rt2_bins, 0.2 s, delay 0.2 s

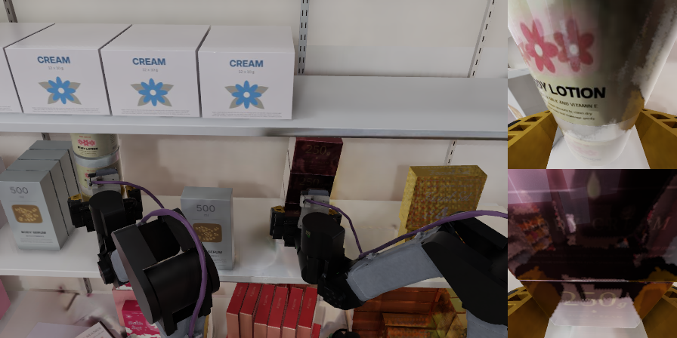R 391 46 115, 100 8 -1, 7 -99 -8, 91. L 396 481 145, 90 43 3, 43 -90 -4, 90. Camera -348 123 662, 86 3 -51, 4 -100 0

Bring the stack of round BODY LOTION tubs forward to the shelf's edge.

0 120 129 124 128 128 126 47 118 129 122 128 130 128 47
